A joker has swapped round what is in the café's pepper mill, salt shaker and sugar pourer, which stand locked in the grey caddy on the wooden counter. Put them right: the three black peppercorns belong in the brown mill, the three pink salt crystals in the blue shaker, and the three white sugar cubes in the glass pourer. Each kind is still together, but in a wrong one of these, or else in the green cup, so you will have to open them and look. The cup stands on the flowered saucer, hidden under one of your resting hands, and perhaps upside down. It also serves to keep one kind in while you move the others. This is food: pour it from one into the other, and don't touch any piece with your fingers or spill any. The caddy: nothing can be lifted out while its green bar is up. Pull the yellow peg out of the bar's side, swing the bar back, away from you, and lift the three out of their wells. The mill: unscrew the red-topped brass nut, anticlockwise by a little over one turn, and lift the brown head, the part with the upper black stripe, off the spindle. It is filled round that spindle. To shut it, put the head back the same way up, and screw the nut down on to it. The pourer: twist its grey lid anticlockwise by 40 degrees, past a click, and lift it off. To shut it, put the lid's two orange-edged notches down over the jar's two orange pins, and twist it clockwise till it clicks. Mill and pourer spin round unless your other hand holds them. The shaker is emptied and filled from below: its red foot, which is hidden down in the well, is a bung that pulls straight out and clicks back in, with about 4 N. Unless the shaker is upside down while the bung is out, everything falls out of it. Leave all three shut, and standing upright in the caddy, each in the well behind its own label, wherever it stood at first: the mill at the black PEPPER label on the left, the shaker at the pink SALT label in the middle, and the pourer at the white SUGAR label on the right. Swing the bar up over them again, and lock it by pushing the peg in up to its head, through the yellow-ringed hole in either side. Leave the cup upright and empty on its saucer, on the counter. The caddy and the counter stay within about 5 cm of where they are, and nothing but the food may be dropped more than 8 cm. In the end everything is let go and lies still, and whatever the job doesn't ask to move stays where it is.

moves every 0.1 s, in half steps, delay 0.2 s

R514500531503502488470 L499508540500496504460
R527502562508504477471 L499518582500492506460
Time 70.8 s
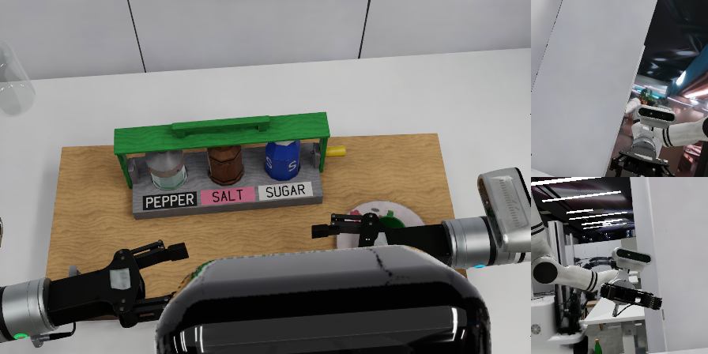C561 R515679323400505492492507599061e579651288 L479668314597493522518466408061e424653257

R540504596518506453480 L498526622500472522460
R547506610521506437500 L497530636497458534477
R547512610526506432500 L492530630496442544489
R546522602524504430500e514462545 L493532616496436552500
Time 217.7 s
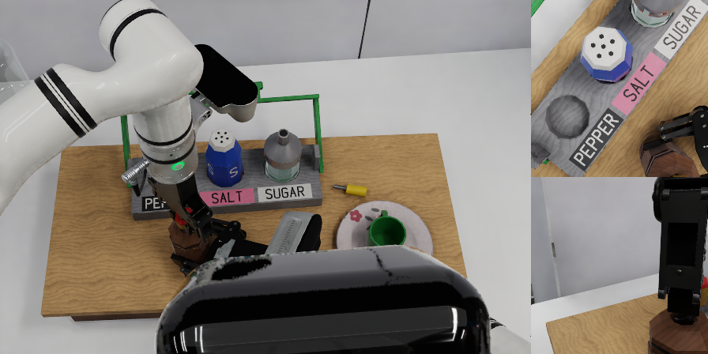C561 R472710342414534538541500591046e575657274 L474691340499600500567501426024e434617308

L500504502502606498490
L498506504502612498490
L500506504500612500490
L500506504500612500490
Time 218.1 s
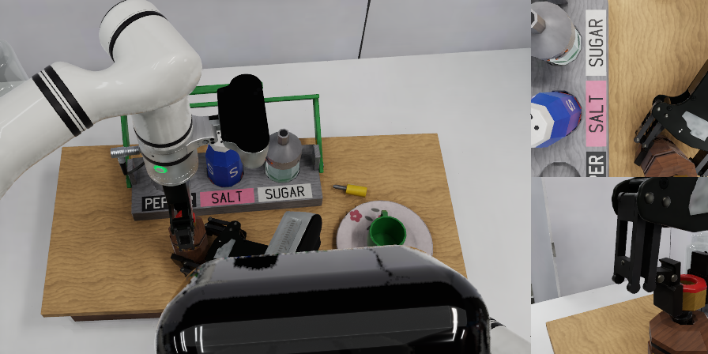C561 R472710342414534538541500591046e575657274 L474692340500600500503500400024e433615309

L500506504502612500490
L502506504502612498490
L502504500500612498490
L502502500500612500490
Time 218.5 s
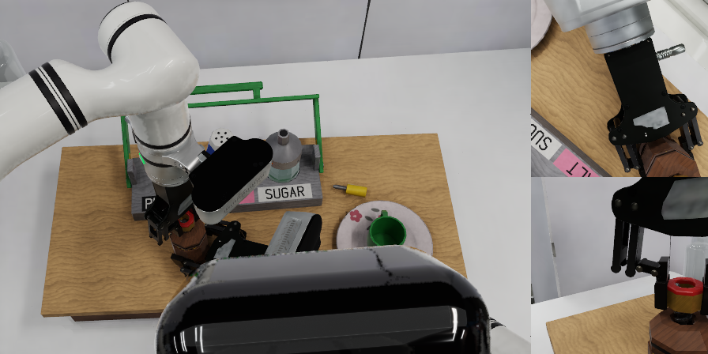C561 R472710342414534538541500591046e575657274 L474693340500600500426500433024e432612309

L502502500500612500490e500500500
L502502500500612500490e500502500
L502502500500612500490
L502502500500612500490
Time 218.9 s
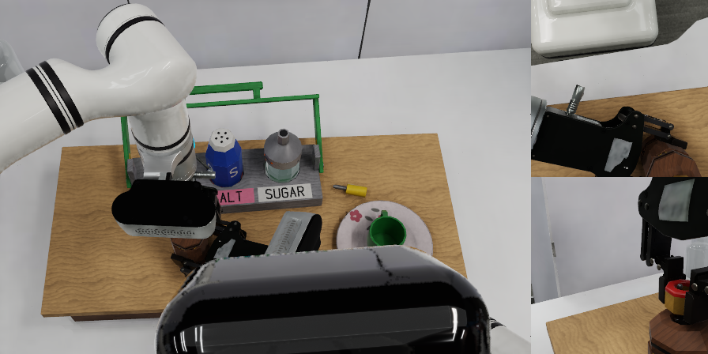C561 R472710342414534538541500591046e575657274 L474693341500600500401500513024e431610310

L502502500500612500490
L502502500500612500490
L502502500500612500490
L502502500500612498490
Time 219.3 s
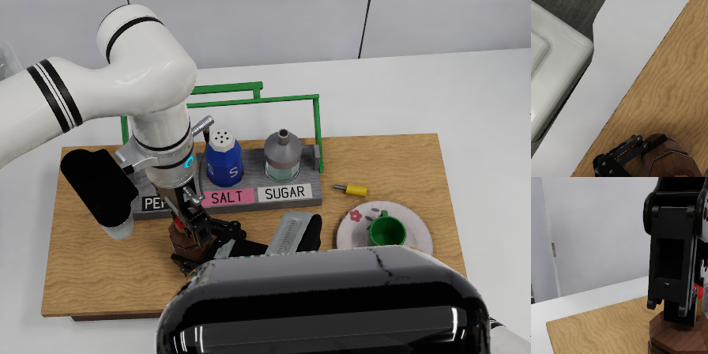C561 R472710342414534538541500591046e575657274 L474693340500600500446500584024e431609310

L502502502498612498490
L502502502500612500490
L502502500500612500490
L502502500500612500490
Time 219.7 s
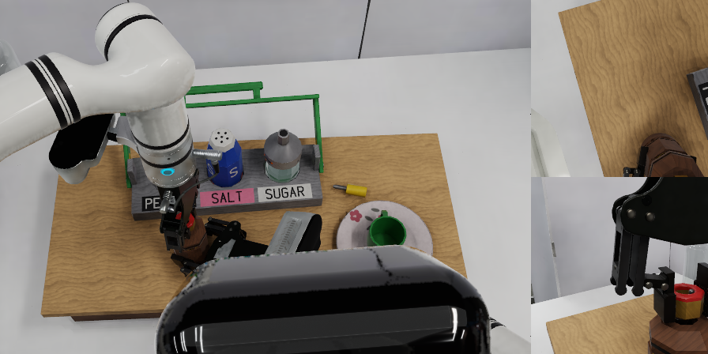C561 R472710342414534538541500591046e575657274 L474694340500600499528500596024e431607310

L502502502500612500490
L502502502500612498490e500506500
L502502502500612498490e500506498
L500502500500612500490
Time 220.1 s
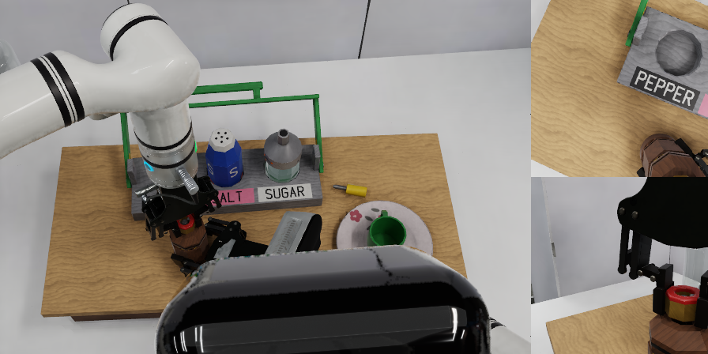C561 R472710342414534538541500591046e575657274 L474694340499600499592501540024e432606311

L502502500502612500490
L502502500500612500490
L502502502500612500490
L502502502500612498490
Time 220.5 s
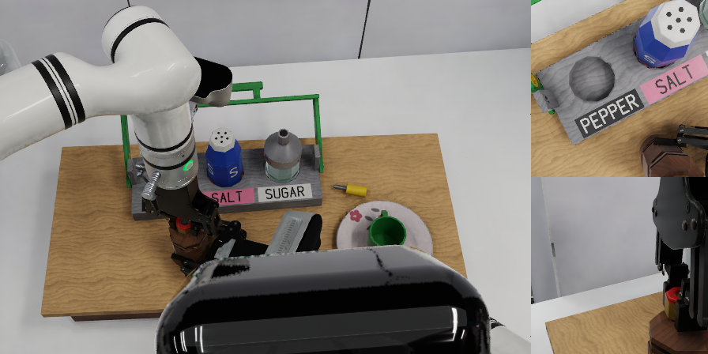C561 R472710342414534538541500591046e575657274 L474694340499600500590501457024e432606311

L502502500500614498490
L502502502500612500490
L502502500500612500490
L502502500500610500490e498506498
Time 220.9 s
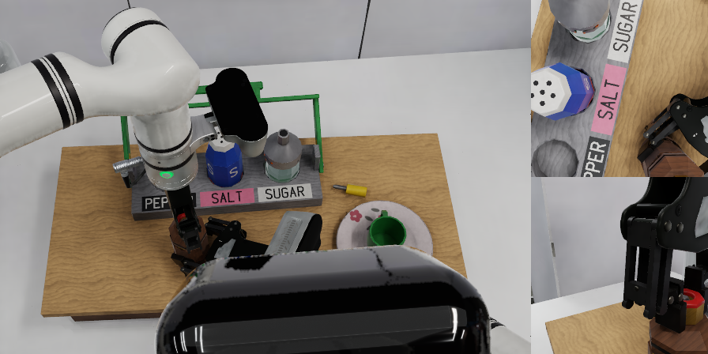C561 R472710342414534538541500591046e575657274 L474695340500600500525500403024e432605311

L502502500500606498490e496508498
L502502500500580498490
L502502500500558500490
L502500500500530500490
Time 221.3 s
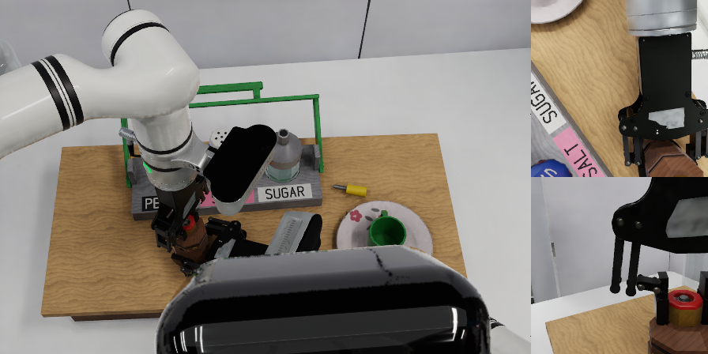C561 R472710342414534538541500591046e575657274 L474695340500600500449500414024e432605311

L502500500500508500490
hold
hold
R498500500500500500515 L502502500500500498517
